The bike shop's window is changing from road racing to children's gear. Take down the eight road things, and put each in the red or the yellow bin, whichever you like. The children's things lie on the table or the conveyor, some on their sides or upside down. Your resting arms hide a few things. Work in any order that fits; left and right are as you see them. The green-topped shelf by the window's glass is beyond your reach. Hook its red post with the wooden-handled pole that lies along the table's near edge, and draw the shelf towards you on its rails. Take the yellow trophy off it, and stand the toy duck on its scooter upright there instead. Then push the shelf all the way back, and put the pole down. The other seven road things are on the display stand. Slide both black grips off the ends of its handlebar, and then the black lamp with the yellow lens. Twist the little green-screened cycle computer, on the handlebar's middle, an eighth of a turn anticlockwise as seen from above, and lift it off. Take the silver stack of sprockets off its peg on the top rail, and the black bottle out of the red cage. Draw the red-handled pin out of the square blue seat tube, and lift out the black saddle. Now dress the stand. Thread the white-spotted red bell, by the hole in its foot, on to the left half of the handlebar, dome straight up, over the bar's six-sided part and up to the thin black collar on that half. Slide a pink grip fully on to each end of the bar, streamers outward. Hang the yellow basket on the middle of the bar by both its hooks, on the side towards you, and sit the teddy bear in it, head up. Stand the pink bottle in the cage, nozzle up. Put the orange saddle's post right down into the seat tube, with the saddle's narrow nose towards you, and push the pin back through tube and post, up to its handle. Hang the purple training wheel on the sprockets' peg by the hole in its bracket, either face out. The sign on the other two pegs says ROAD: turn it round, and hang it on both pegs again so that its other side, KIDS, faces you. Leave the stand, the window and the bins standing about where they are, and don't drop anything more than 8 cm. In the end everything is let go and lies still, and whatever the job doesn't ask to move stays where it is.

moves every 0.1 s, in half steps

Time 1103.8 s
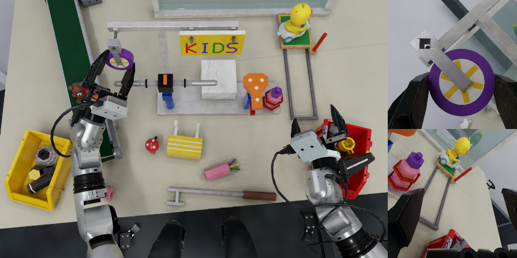C574 R563664307497517598570430514081e578651221 L462640329545464582571570492056e448665249

L500504504
hold
hold
hold
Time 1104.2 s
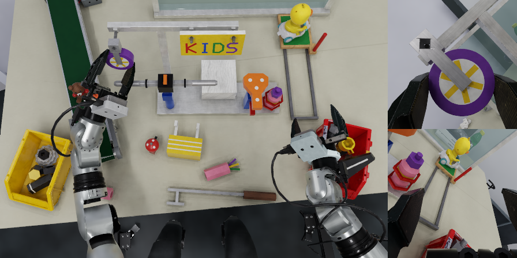C574 R563664307497517598570430514081e578651221 L462641330545465582571570492056e448664249

hold
L500500504
L500502508
L499502512
L499504512
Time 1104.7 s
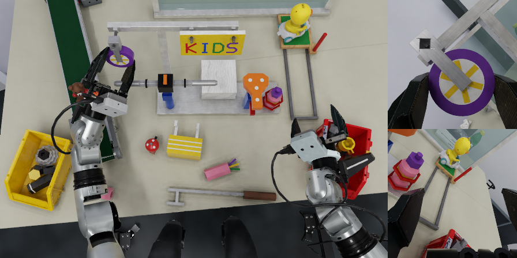C574 R563664307497517598570430514081e578651221 L462640331545464582571570492056e449663251

L499504512
L499506512
L499506512
L499506512
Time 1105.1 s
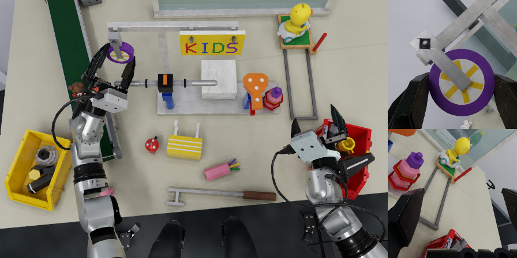C574 R563664307497517598570430514081e578651221 L462641333545464582571570492056e450660253

L502506508
L500506502
hold
hold
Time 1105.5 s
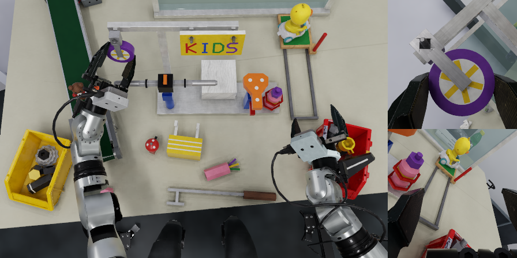C574 R563664307497517598570430514081e578651221 L462641334545464582571570491056e450658254

hold
L500502500500500500521
L500502500500500500521
L500502500498500500515
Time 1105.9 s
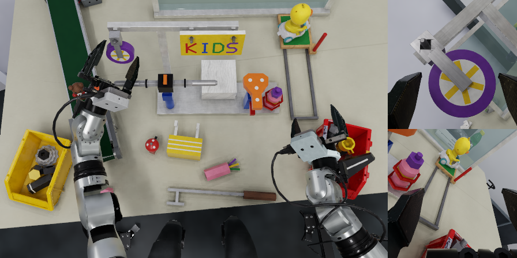C574 R563664307497517598570430514081e578651221 L462641334545464582571570492075e450658254

hold
hold
hold
hold
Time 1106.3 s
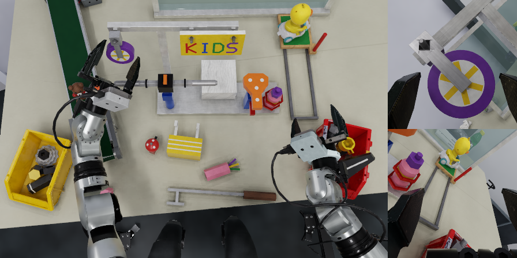C574 R563664307497517598570430514081e578651221 L462641334545465582571570491076e450658254

hold
hold
hold
hold
L491506484
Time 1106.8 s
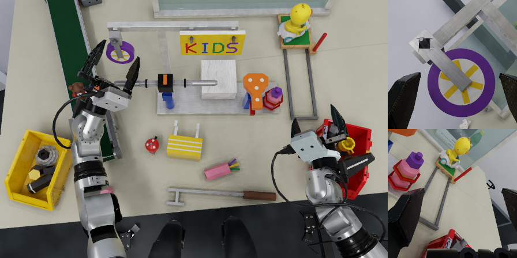C574 R563664307497517598570430514081e578651221 L462642334545465582571570491076e450660253

L481514467
L476518447502500498500
L477516437502502494500
L497538432491506488500
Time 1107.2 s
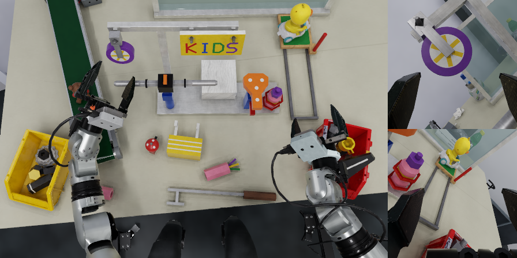C574 R563664307497517598570430514081e578651221 L458650325545468583572568487076e446669243

L513550433481508483500
L529566433469510479485
L537570432463510476485
L535572436459508476480
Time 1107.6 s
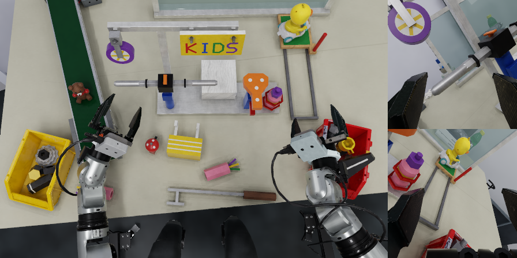C574 R563664307497517598570430514081e578651221 L462664312546480587579554471060e446678228

L537568442457506478488
L532562447459504480492
L528564447459502482500
L522560451461498482500
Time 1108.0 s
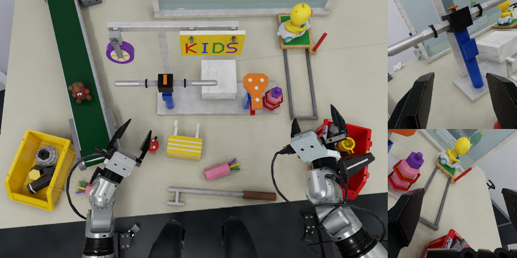C574 R563664307497517598570430514081e578651221 L468675302546497589584535458050e447681216

L518556455461496484500
L514546463467494486500
L509540468470494489500
L505536472474494491500
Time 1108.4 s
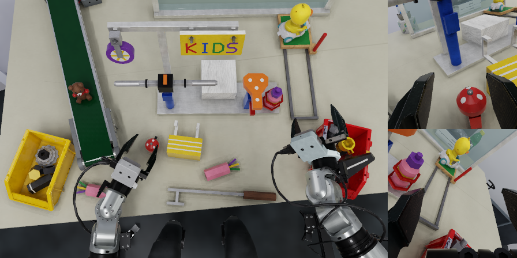C574 R563664307497517598570430514081e578651221 L470683296544510589587519455050e448682210

L501536474476492491500
L499536476476490491500
L495534478478490489500
L493534480478488489500
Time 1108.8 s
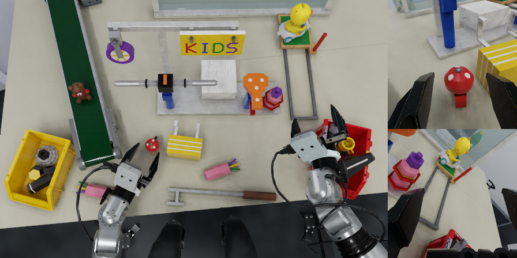C574 R563664307497517598570430514081e578651221 L471688292541519589590508457050e449682207

L489532481478486489500
L489520487486490495500
L492512492492494500500
L494508496
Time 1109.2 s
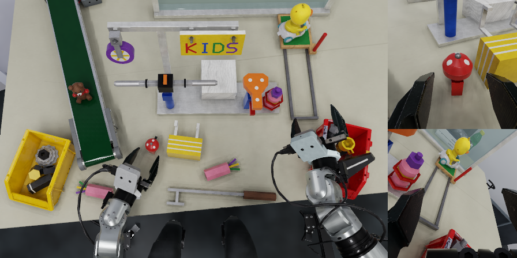C574 R563664307497517598570430514081e578651221 L470690291538524589592501461050e450682205

L494508496
L494508496
L494506496
L496504498
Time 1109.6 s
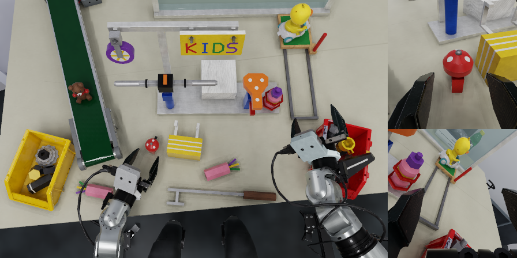C574 R563664307497517598570430514081e578651221 L470691291537525589592501461050e450682205

L496502498
hold
hold
hold
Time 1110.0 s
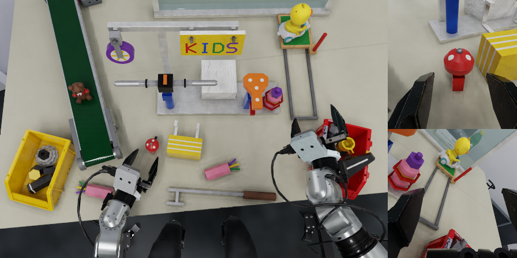C574 R563664307497517598570430514081e578651221 L469691290537525590592501462050e450682205

hold
L505502514
L511506527498498500500
L511510525
L511516519
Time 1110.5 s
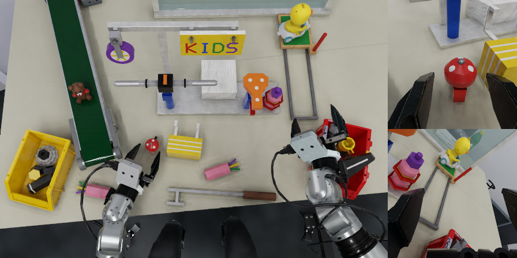C574 R563664307497517598570430514081e578651221 L471691294536525590593501463050e451683208

L509514516
L511510519
L507508512
L507506512
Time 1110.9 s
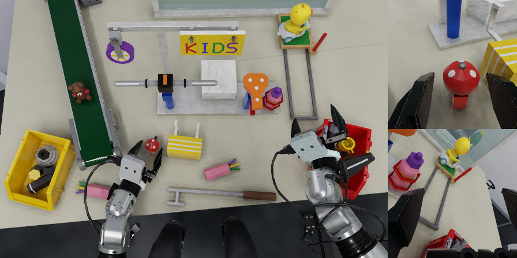C574 R563664307497517598570430514081e578651221 L472693296536525590593500463050e452684211

L507506514
L509506516
L509508516
L507504512500500500475
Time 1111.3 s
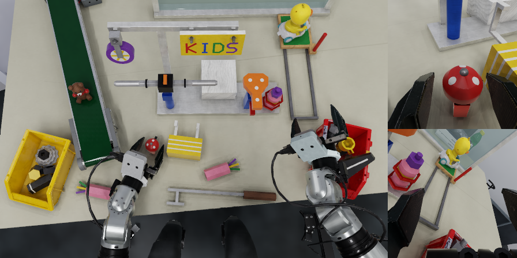C574 R563664307497517598570430514081e578651221 L473693299536526590593500463045e452684213

L504502506500500500475
L504500502500500502485
L504500502500500502491
L504500502500502502491
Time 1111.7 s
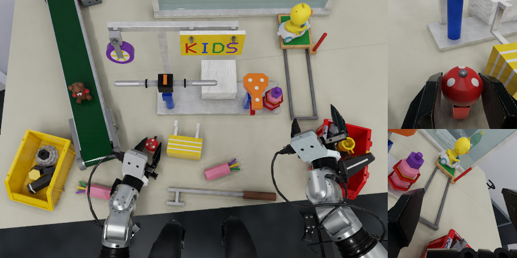C574 R563664307497517598570430514081e578651221 L473694299535526590593500464034e453684213

L504500502500502500491
hold
hold
hold
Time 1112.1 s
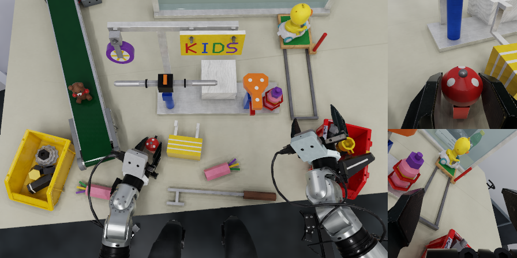C574 R563664307497517598570430514081e578651221 L473694299535526590593501463034e452684214

hold
L500478500
L500456498
L484430507502496504490
L467420517504494508490
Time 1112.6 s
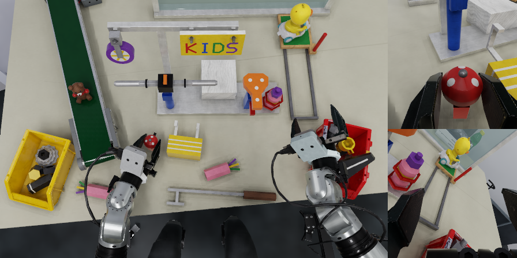C574 R563664307497517598570430514081e578651221 L472686300535526590593503463034e451683217

L440428537496486494490
L424438551491480476490
L415446560486474463490
L409456558484472459490
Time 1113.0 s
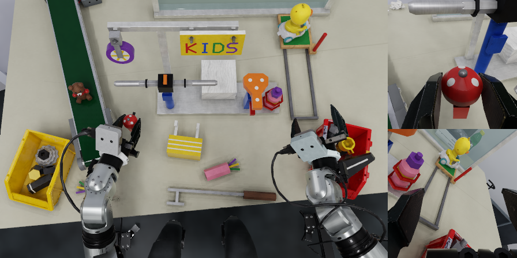C574 R563664307497517598570430514081e578651221 L460673310528525593596491474034e449679230

L405450554489470473490
L400444551494468490490
L419444554500468508490
L443448561503470516490
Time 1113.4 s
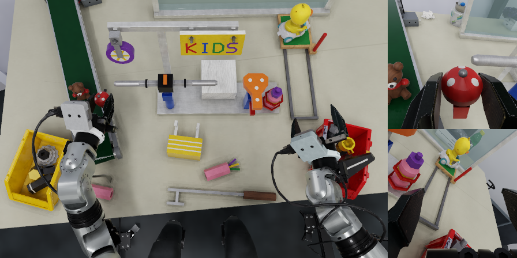C574 R563664307497517598570430514081e578651221 L447663320513525596598485491034e447672241

L475470559503478524490
L494482554503484528490
L506494534499490520490
L513492521501494512490
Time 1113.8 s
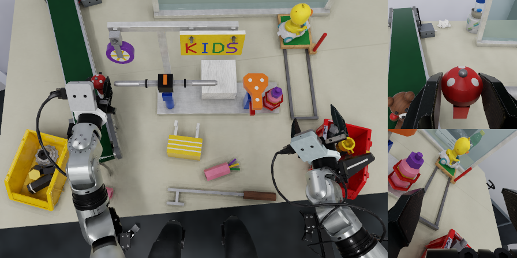C574 R563664307497517598570430514081e578651221 L446661328501526596600498499034e449667247

L518494509502498506490
L518492505
L512488505
L506484502
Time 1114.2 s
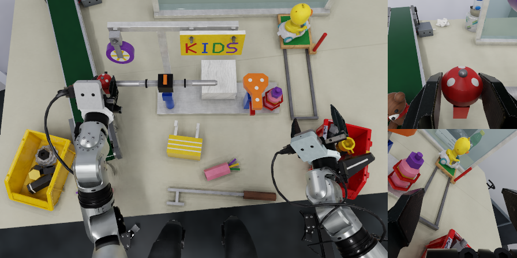C574 R563664307497517598570430514081e578651221 L448662329501527596600500499034e451668248

L502486502
L502486502
L502486504
L500486502
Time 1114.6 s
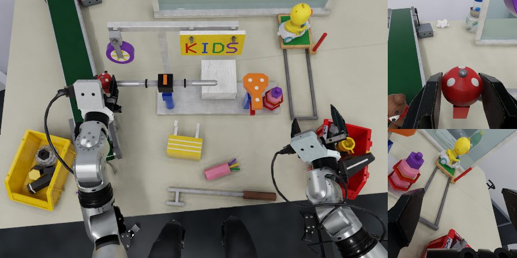C574 R563664307497517598570430514081e578651221 L448661329500526596600500499034e451668248

L500490502
L500494502
L500496502
hold
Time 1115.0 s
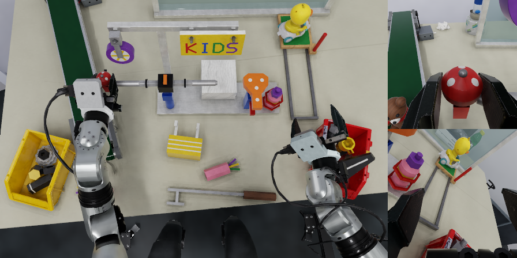C574 R563664307497517598570430514081e578651221 L448660329500525597600501500034e451667248

hold
hold
L502502500498498500490
L506504500498496500490
L510504500
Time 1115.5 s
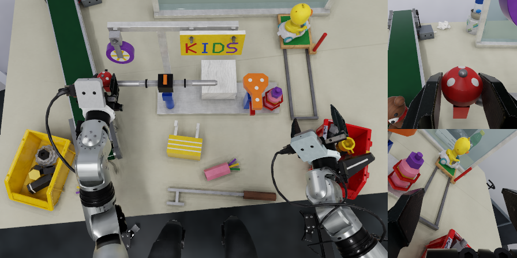C574 R563664307497517598570430514081e578651221 L449660329499526597600500501034e451667249

L510502500
L510498498
L510498498
L510496498
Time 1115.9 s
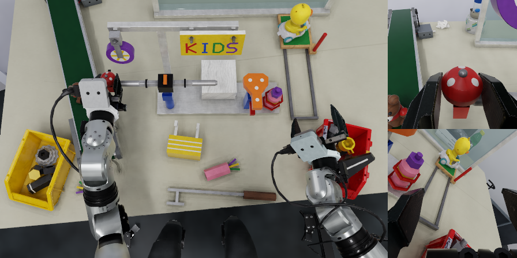C574 R563664307497517598570430514081e578651221 L451660329499526596600500501034e453668249

L510498498
L512498501
L514498501
L512500501
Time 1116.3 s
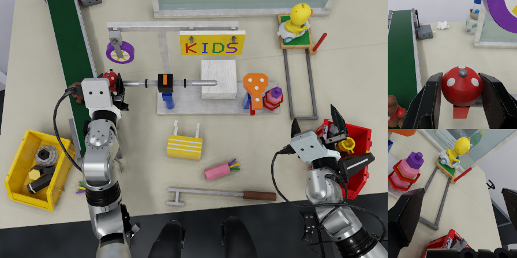C574 R563664307497517598570430514081e578651221 L452660329497526597600501503034e454668249

L508502498
L508502498
L508502498
L506502498
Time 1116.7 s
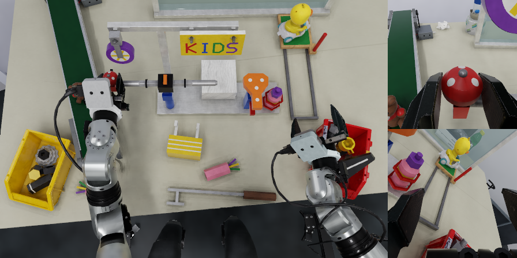C574 R563664307497517598570430514081e578651221 L452660329497526597600501503034e454668249

L506502500
L506502500
L504502500
L504502500
hold
L512502499
L522502499500504500490
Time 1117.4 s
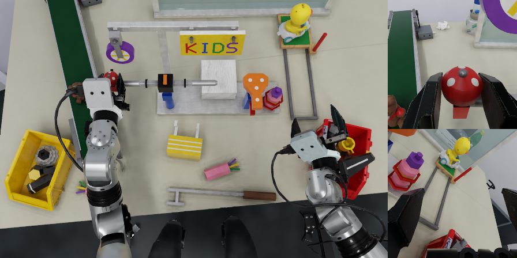C574 R563664307497517598570430514081e578651221 L452660329497526597600501503034e454668250

L532500499
L542502500
L536502500
L532504499
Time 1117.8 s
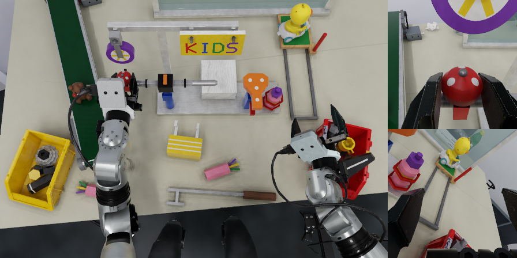C574 R563664307497517598570430514081e578651221 L460660329501525597600500499034e458669250

L530504499
L526502499
L520502499
L514502499
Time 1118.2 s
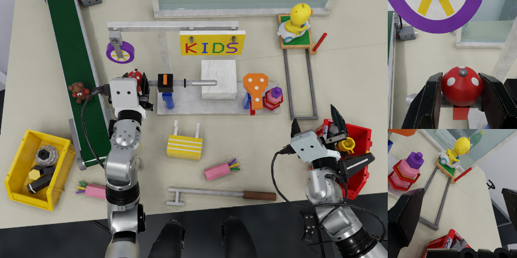C574 R563664307497517598570430514081e578651221 L466660329501525597600500499034e462669251

L510502498
L512502499
L508502498
L510502498
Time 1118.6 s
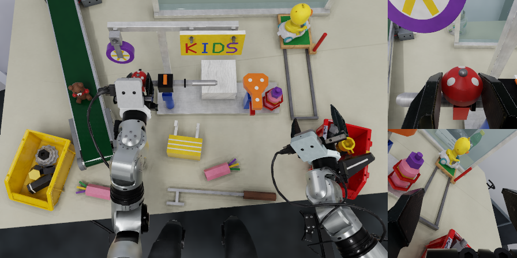C574 R563664307497517598570430514081e578651221 L468660329500525597600500500034e463670251

L510504498
L510504500
L506504500
L504504500
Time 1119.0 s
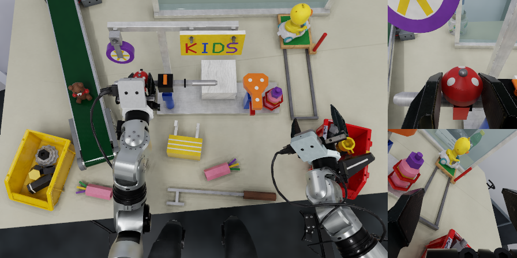C574 R563664307497517598570430514081e578651221 L469660329499525597600501501034e464670251

L504504500
L504502500
L504504500
L504504500
L504502500
hold
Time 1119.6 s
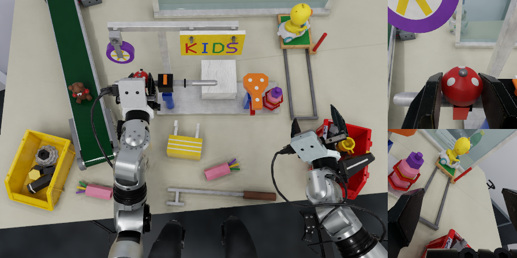C574 R563664307497517598570430514081e578651221 L469660329498525597600501501034e464670251

L500502500
L498500500
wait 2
L498500500500500500515
L498500500500500500515
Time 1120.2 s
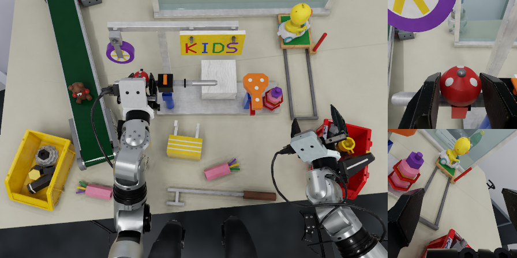C574 R563664307497517598570430514081e578651221 L469660329499526597600501500041e464669251

L496500500500500500511
L494496500
L496496500
L496498500
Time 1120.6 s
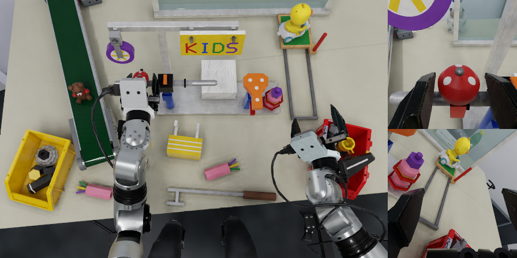C574 R563664307497517598570430514081e578651221 L470660329500526596600502500047e464670251

L496496500
L496498500
L496498500
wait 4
L499496480
L500490462
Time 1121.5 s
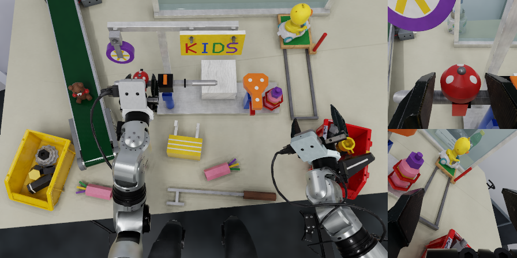C574 R563664307497517598570430514081e578651221 L469659327499526597600502500048e464670251

L500486446502504502500
L501488440502508504500
L496496452503520512500
L494502464507530516500
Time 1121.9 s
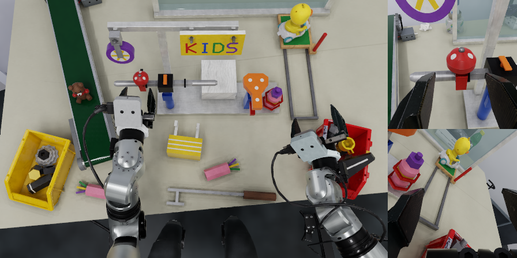C574 R563664307497517598570430514081e578651221 L467658319504524597600506494048e460673247

L493510472505538522500
L501510472505542524500
L501514470501546528500
L500520466499548530500
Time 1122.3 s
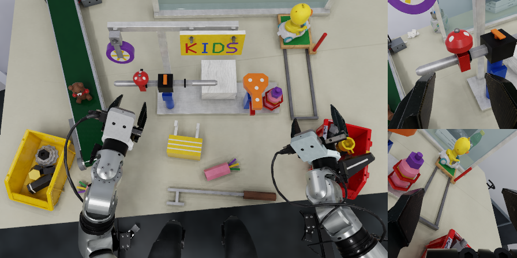C574 R563664307497517598570430514081e578651221 L465660313524525594592524470048e444671239

L492520462494550536500
L490524457490550538500
L480528455488550542505
L480530451484550541505
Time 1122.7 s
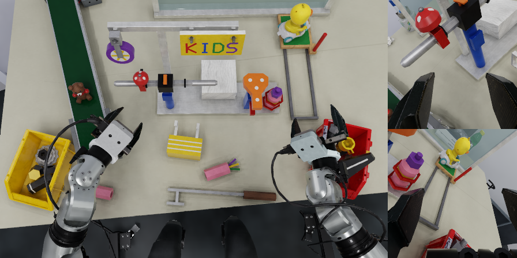C574 R563664307497517598570430514081e578651221 L464665305545540580569540440050e432663230

L472528451482548545505
L466528448482546547500
L460532444480544547500
L457534442478544547500
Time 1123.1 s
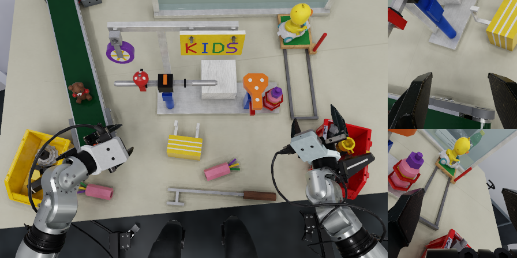C574 R563664307497517598570430514081e578651221 L460671294553563557534546418054e426653225

L451534440476542547500
L447536438472542547500
L443538439470536543500
L443538441470532537500
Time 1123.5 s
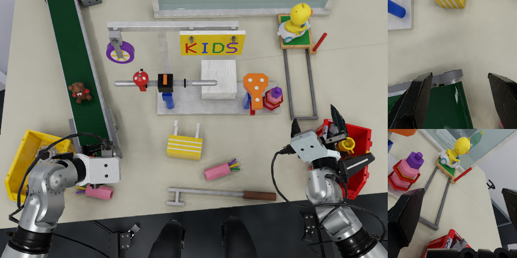C574 R563664307497517598570430514081e578651221 L453678282545584530499534406054e424646223

L440538447472526533500
L440540449473522529500
L436548455471514527500
L432552459469508525500e500486504
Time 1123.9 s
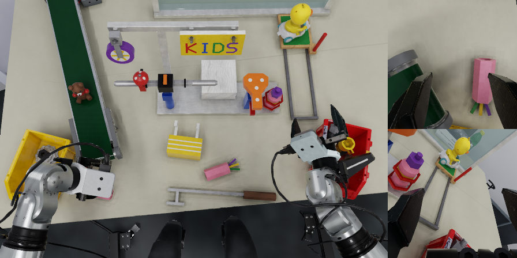C574 R563664307497517598570430514081e578651221 L445686273534594508479515403054e424645223

L439548469473500521500e500486508
L447544472475496517500
L467528484486494509500
L476510497496494506500
